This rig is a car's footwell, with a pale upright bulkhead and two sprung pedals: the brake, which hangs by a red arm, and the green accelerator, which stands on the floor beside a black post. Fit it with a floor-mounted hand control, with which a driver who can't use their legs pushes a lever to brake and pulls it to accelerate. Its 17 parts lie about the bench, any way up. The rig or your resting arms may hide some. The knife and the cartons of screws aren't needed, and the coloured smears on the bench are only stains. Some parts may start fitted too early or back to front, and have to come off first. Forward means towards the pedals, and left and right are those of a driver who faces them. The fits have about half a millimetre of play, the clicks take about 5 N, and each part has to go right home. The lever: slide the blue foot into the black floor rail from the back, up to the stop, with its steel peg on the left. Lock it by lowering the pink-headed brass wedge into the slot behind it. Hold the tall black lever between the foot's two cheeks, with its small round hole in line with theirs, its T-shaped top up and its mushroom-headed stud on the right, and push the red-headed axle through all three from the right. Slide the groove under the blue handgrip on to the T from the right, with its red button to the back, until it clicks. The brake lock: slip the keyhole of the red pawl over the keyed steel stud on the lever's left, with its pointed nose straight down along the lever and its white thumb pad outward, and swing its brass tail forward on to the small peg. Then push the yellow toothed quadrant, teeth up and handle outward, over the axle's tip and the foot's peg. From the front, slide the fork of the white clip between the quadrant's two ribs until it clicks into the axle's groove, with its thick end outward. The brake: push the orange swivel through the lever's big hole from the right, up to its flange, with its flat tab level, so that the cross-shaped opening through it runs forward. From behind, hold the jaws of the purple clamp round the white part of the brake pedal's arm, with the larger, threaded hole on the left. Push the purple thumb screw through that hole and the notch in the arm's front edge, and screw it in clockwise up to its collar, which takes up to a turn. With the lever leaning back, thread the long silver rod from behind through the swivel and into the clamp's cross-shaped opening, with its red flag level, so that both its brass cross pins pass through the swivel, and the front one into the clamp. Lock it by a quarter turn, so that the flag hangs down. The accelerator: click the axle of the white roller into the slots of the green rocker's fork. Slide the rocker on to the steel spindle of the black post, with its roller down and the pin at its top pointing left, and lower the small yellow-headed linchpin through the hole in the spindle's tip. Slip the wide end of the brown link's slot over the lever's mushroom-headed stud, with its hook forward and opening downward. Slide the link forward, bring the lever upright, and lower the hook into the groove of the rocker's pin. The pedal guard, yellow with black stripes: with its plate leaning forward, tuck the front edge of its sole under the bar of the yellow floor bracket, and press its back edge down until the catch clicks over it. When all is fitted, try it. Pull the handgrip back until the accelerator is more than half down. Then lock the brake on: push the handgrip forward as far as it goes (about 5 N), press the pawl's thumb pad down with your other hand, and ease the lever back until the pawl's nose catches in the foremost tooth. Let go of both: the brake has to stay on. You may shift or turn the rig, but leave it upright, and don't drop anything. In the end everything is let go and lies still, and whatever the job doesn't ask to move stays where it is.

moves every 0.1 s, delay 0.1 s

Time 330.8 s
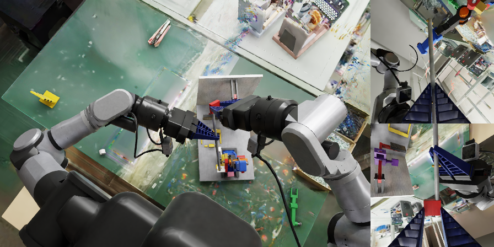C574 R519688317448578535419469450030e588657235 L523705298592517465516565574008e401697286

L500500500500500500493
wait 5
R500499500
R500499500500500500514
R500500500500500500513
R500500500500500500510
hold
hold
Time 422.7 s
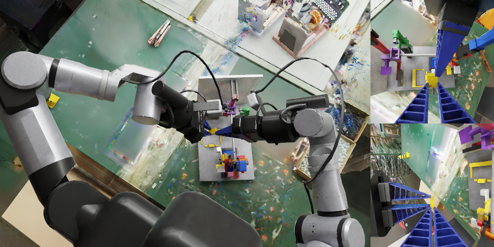C574 R522721307423562515561579491006e580680236 L519723308561578491503486401019e416643314

L500500500500500500510
hold
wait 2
L497498500
L496496500
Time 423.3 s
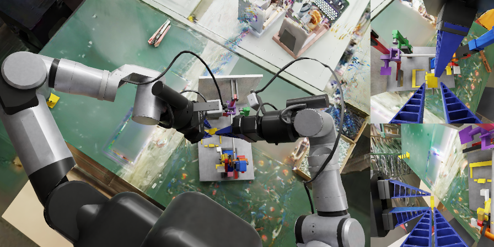C574 R522721307423562515561579491006e580680236 L519723308562578491503486401029e415642314

L494493501
L493491501
L491489502
L490487502
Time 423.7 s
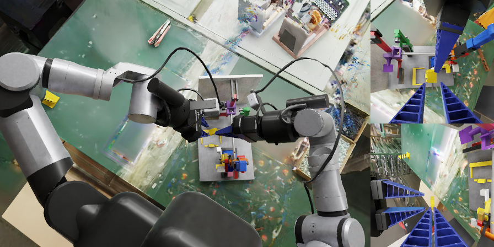C574 R522721307423562515561579491006e580680236 L516720308562578491503486401029e412640312

L489485502
L489485502
R508502504501499495495 L495488512505499496500
R515505508503498489494 L503491521509499493500
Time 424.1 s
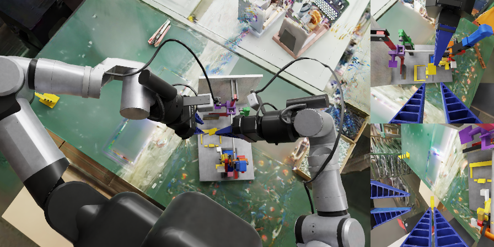C574 R523721307424564515563577492007e580678237 L513714311564577494503489401029e407637309

R525508514505496482494 L505488533515498488500
R533510517507494477494 L506484544520498485500
R536510519507494474494 L503481543522500485500
R537511519507494473494 L501478542523502485500
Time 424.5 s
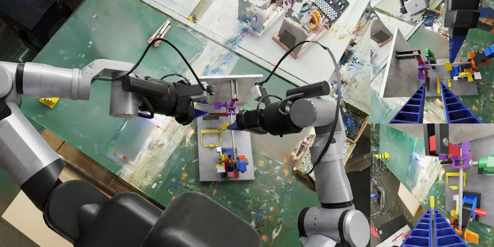C574 R536726314447583517585553503007e579670242 L516706328579560514505517402029e402637305

R536510520507494474494 L497477536523505487500
R536510520507494474494 L495477532524506488500
R531509517506495478494 L493480523524508490500
R525509515505495481494 L491480519526511490500e481529488
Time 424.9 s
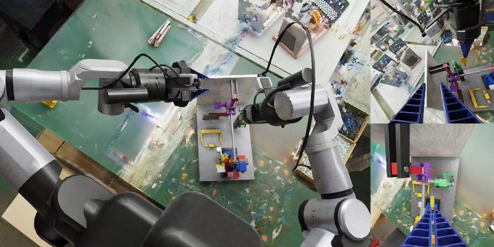C574 R552730321479595522597518514007e576664246 L516696339589539522501546411029e396641302

R515509511504496487494 L487486512527515492500e483527488
R507508508503498492494 L484491507528517494500e487521490
R504508506501499495494 L483504499522517498500
R499509505501499496494 L484511490519519501500
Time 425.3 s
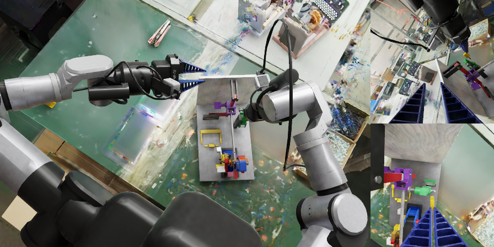C574 R556733325492596525598503518007e574663248 L512692340597523509487576437029e392649299

R499509505501499497494 L479522485516521504500
R497510504 L477528482514523505500
R498507502 L472535482512523507500
R500503500 L468538482510523509500
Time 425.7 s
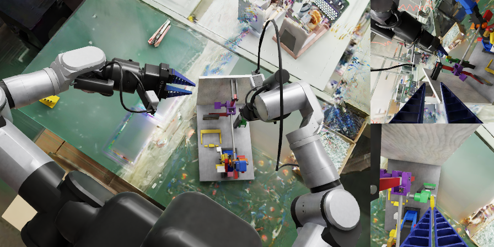C574 R555736327494596526598501519007e572664249 L502704331593531481464586464029e393652300

L470533486506519509500
L475526490504514508500
L480520493502510506500
L485516496501508505500
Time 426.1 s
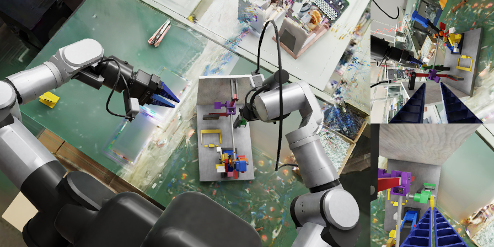C574 R555737327494596526598501519007e572664249 L490716326582543463447583480029e395656303

L489512498501506504500
L491508498500504503500
L495504499
hold
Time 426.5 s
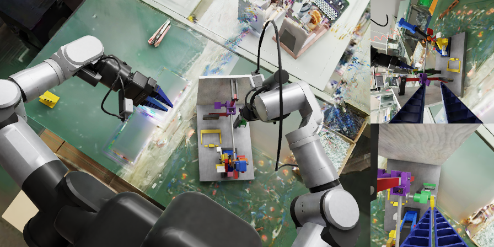C574 R556737327494596526598501519007e572664249 L486719325577547458443580484029e397657304

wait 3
R501501500
R501502500499500499494
R501502500
R500502500
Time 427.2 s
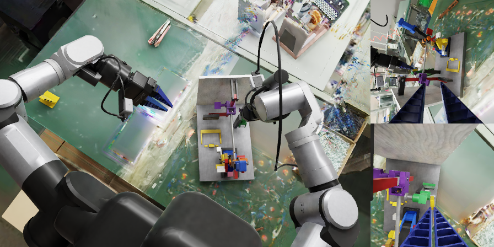C574 R556737327495597525598500519007e571665250 L487719325577547458443580484029e397658304

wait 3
R499501500
hold
hold
R500500501
R501501501
hold
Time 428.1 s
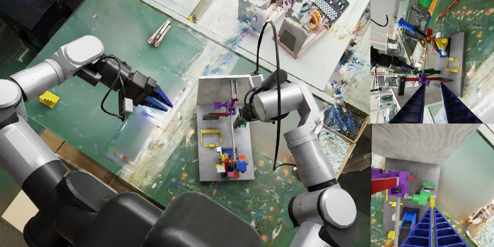C574 R556738327495597525598500519007e571665250 L487719325577547458442580484029e397658304

R500500499
R500501499
R500503500
R500502500
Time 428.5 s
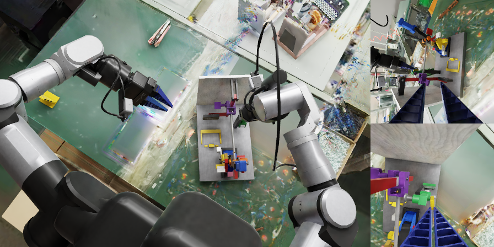C574 R556739327495597525598500519007e571665250 L487719325577547458442580484029e397658304

hold
hold
hold
R500503500
R500506500
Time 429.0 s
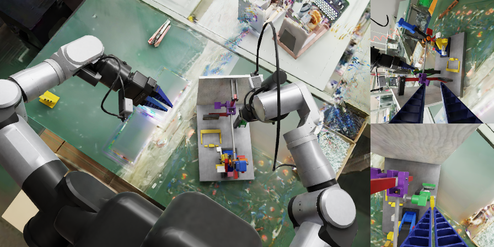C574 R556739327495597525598500519007e570666250 L487719325577547458442580484029e397658304

R500508500499500500494
R500505500
R500504500
R500505500
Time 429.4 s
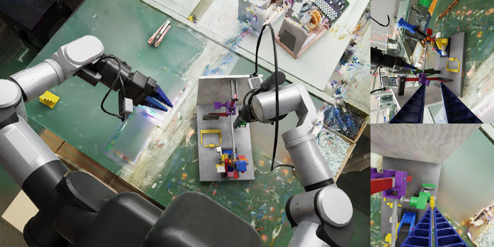C574 R556742327495597524598500519007e570666250 L487719325577547458442580484029e397658304

R500504500
R500503500
R500504500
R500503500
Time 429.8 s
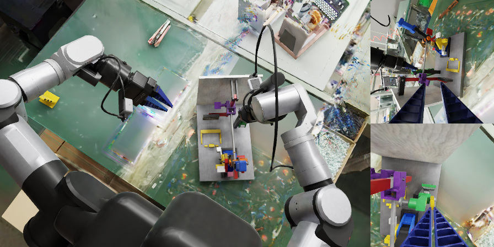C574 R556743327495597524598500519007e569667250 L487719325577547458442580484029e397658304

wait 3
R500500500
hold
R500500500500500500514
R500500500500500500507
hold
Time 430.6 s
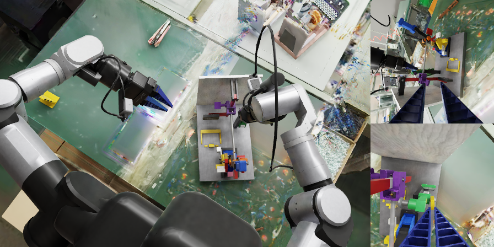C574 R556743327495597524598500519015e569667250 L487719325577547458442580484029e397658304

hold
hold
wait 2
R500496499
R500493498
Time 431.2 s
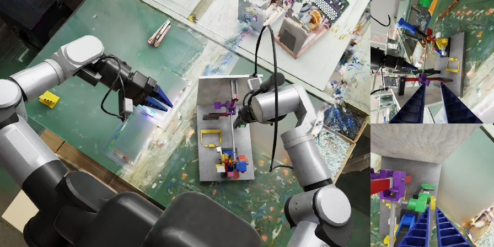C574 R556743327495597524598500519013e570667250 L487719325577547458442580484029e397658304

R501489498
R500486498
R500481496
R500477495
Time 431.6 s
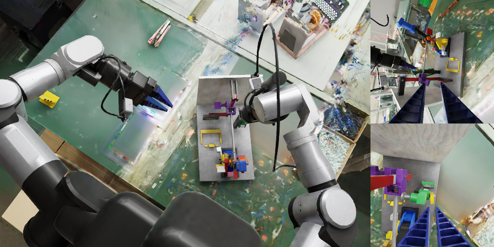C574 R556738325496597524598500519013e571665249 L487719325577547458442580484029e397658304

R500485498
R499494500
hold
hold
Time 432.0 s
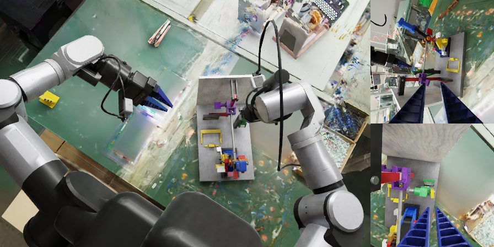C574 R556734324495597524598500519013e574663248 L487719325577547458442580484029e397658304

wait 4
R501499489498505502506
R502498478495510503506
R503499463491515505508
R502500453489520507505
R505503447488522507508
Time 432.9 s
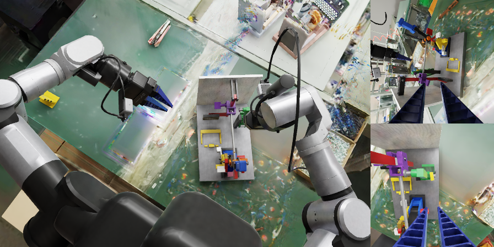C574 R557733310493599514600508495022e580664242 L487719325577547458442580484029e397658304

R503505445488522508506
R503508446488522508507
R503511446488523507500
R504514445488523507500
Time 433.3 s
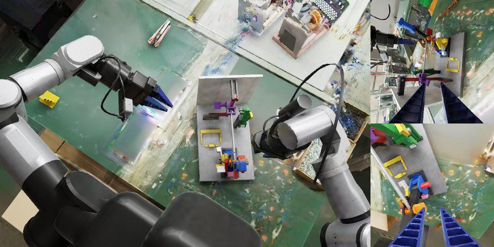C574 R558736287484599501590515458031e590667230 L487719325577547458442580484029e397658304

R504515445488522508500e523504460
R503517445488523508500e520503457
R504520445487523508500
R502523445487522508500
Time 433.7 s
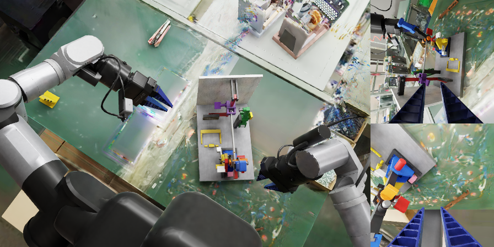C574 R559743264470595491568515428031e598670212 L487719325577547458442580484029e397658304

R503524447488523507500
R502525449489522507500
R503526450489521507500
R502524459491517506500
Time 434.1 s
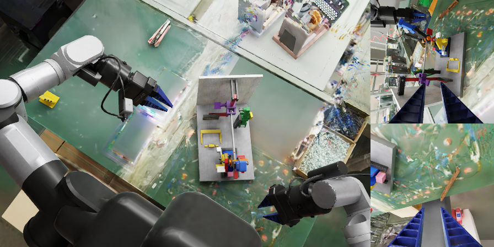C574 R560752243456589488539507408031e601672195 L487719325577547458442580484029e397658304

R501522468492514505500
R498518478495510503500
R498516484496506502500
R497513490498503501500
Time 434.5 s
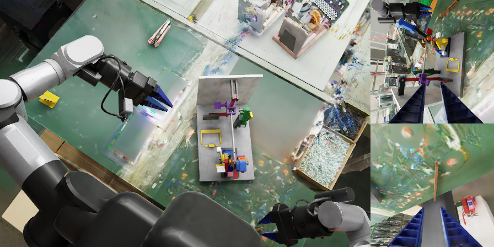C574 R559760233450586488525501403031e600673186 L487719325577547458442580484029e397658304

R497512493499503501500
R497507496
R499503498
hold
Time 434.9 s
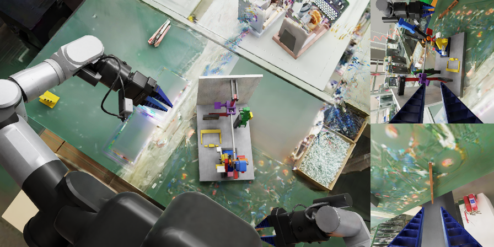C574 R559762232449585489522500403031e600675184 L487719325577547458442580484029e397658304

hold
R494510498
R489520497
R486523496499499500500
R487522496
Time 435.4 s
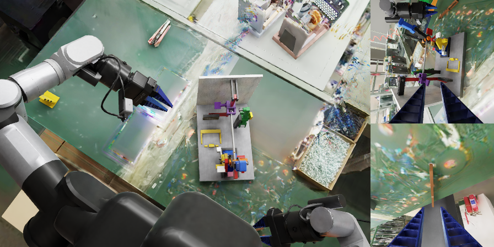C574 R555769231449585488523500403031e598678185 L487719325577547458442580484029e397658304

R492514497
R493512497
R493514499
R491513497
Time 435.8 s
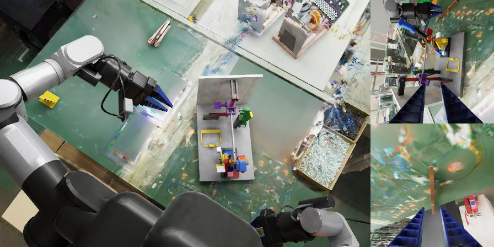C574 R551774231449585488523500403031e597681186 L487719325577547458442580484029e397658304

R496507498
R497506498
R497508499
R496508498
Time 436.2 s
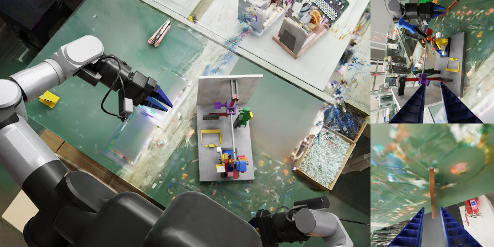C574 R550777230449585488523500403031e596683186 L487719325577547458442580484029e397658304

R496507498
R496506498
R496506499
R497506499
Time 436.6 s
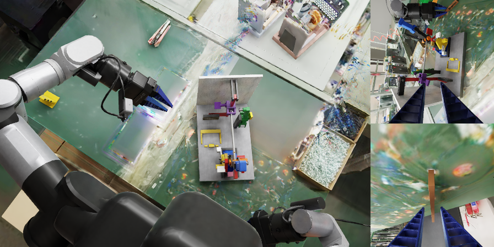C574 R548780230449585488523500403031e595685186 L487719325577547458442580484029e397658304

R499504499499500500468
R500502499499500500468
R500501499500499500482
R500501500500499500495
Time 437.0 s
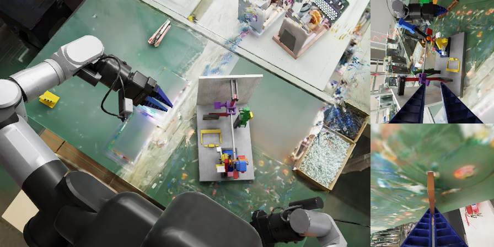C574 R548780229449585487524500403006e595686187 L487719325577547458442580484029e397658304

R500501500500500500495
R500501500500500500495
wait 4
R500489500
R500478501
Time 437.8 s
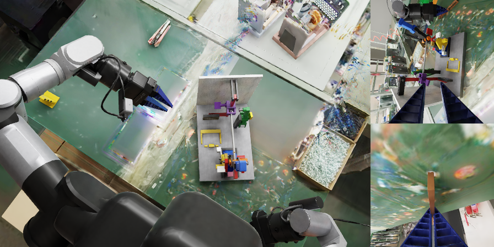C574 R548779229449585487524499403006e596684186 L487719325577547458442580484029e397658304

R498461506503497500495
R496451510505495500495
R494447517507493499495 L502501497495498499500
R493447521509490499495 L504502495490495498500
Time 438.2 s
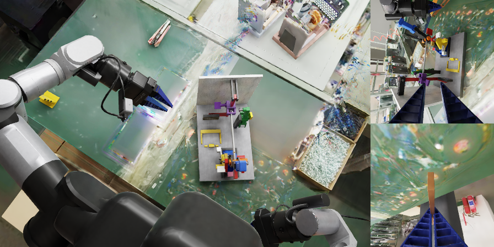C574 R547762233451586489529504404006e599676186 L487719325578546457443580482029e397659303

R492448525511489499495 L505504491484491497506
R492450527511489498495 L506505489480489496506
R492450528512488498495e503490515 L506507486477488496506
R491450530513487498495e502492518 L507507486476488496500
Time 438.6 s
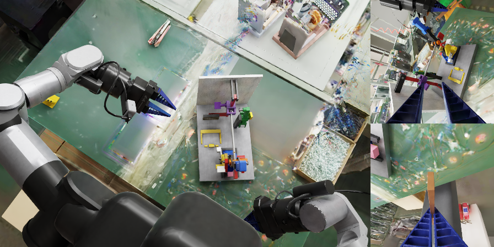C574 R544741244454589495544517412006e602669191 L490720321587529460453574452036e396663302

R490452533514488497495 L507507486476488496505
R490454534515488497495 L508506486476488496500
R489456535515487497495 L507506486476488496500
R488457537516486496495 L507506486476487496500
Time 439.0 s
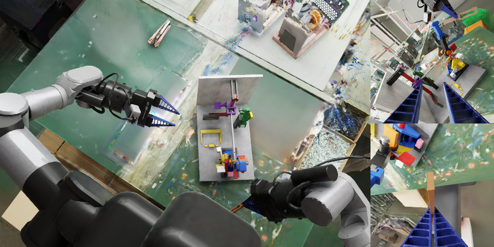C574 R540722258458591505560532427006e602665201 L494722316594511469468553422040e393670298

R487460541517486495495 L507507486476487496500
R487463543518487495495 L507506485476488495500
R486470546520487494495 L507505486476488495500
R484474549521486493495 L507506486476488496500
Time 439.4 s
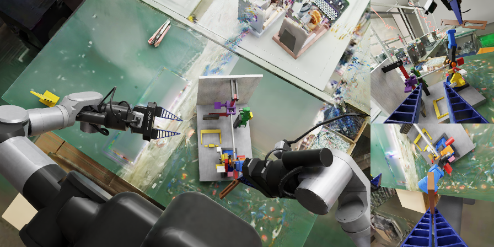C574 R535707276463590521576543450006e599661215 L497724311599497486487523404040e391676292

R481483549522486493495 L508505486476488496500
R481492550523487493495 L508505487476488495500
R481505546523488493495e487517518 L507505487478488495500
R481514543522490493495e488523513 L507505488479489496500
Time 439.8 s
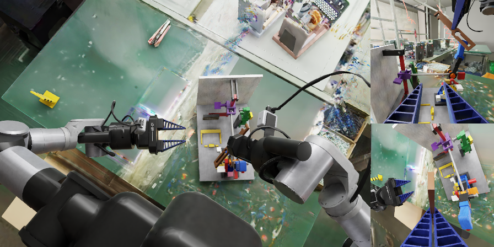C574 R528703298467583545588544482006e595663225 L500727306599490507506489401040e388683284

R483521530517492494495 L508502491483492497500
R486523522513494495495 L509501494487493498500
R490521513509496497495 L512500498492495498500
R493518508506497499495 L514499500496498499500
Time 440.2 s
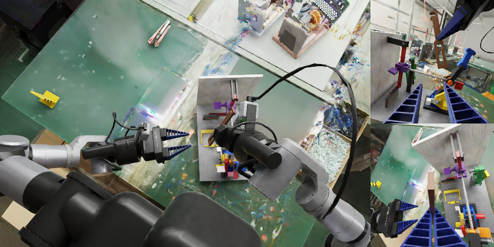C574 R523712310469574559592539499006e591671227 L504728303598489519515469406040e388688278

R496513506504498499495 L513498502498499499500
R497511504503499499495 L512497502
R498506502 L507499501
R498502499 L502499501
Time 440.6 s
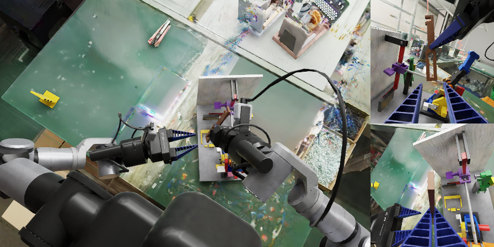C574 R522716312469572562592538502006e590674226 L508727303597489520515467407040e389691277

hold
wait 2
L509499504
L516498506500499501500
L513497505
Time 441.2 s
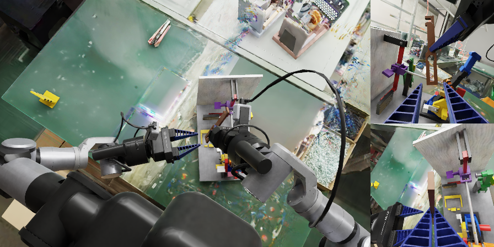C574 R522716311469572562592538502006e590675226 L512727305597490521516468407040e391692277

L510497503
L511499503
L510498503
L506499502
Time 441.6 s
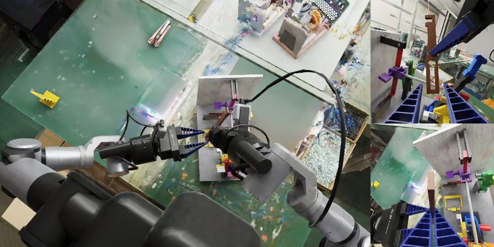C574 R522716311469572562592538502006e590675226 L516726306597490521516467407040e393695278

L505499502
L505500502
L505499502
L504500501
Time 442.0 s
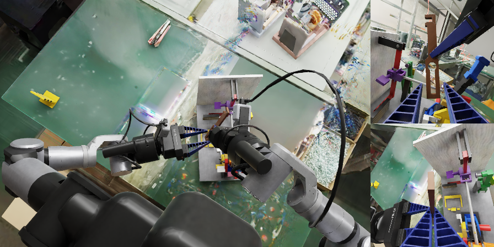C574 R522716311469572562592538502006e590675226 L518726306597490521516467407040e394696278

L504499501
L505499501
L505499502
L502500501500499500460
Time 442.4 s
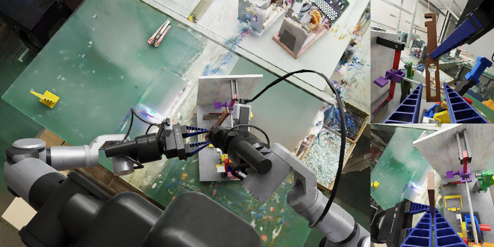C574 R522716311469572562592538502006e590675226 L520726306597490521516467407040e395697278

L500500501500499500460
L500501500500500500475
L500501500500500500477
L499501500500500500477
